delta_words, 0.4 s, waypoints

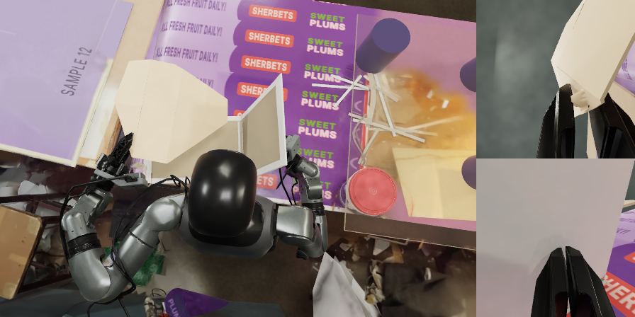R 70 833 223, -81 -17 56, 52 21 83, 0. L -239 717 187, 45 6 89, -1 100 -6, 10. Camera 928, 2 98 19, 100 -2 0

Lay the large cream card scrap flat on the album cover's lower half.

R right 0 L right 19 down 46 near 10 tipnear 3 cw 4 tipleft 3 close 10
